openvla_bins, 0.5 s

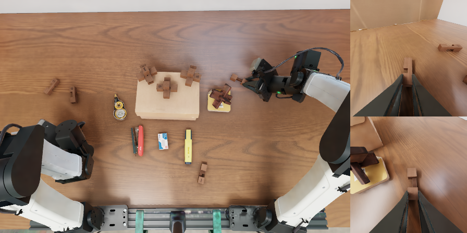R 259 -122 738, -64 -18 75, 50 -84 22, 18. L -417 53 698, -80 -30 51, 46 -86 22, 18. Camera 705, -1 -25 -97

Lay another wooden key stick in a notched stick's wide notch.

128 122 107 129 128 128 0 134 111 98 115 133 142 0
